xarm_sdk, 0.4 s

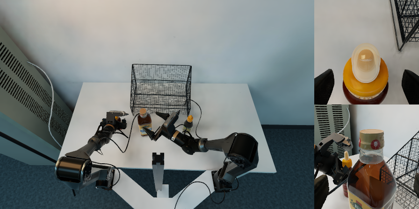R 233 61 211, 57 82 -7, 82 -57 0, 100. L 296 268 94, 73 -4 -68, -6 -100 0, 79. Camera -166 18 1010, 53 2 -85, 2 -100 -1
right.set_servo_cartesian([232.7, 61.3, 210.7, 179.6, -86.3, 55.3])
right.set_gripper_position(850)
left.set_servo_cartesian([295.8, 267.6, 94.3, -179.8, -47.3, -3.7])
left.set_gripper_position(670)

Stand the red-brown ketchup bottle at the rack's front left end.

right.set_servo_cartesian([232.7, 62.3, 212.6, 176.7, -86.7, 58.4])
left.set_servo_cartesian([293.9, 269.6, 90.7, -179.7, -47.7, -3.3])
left.set_gripper_position(662)
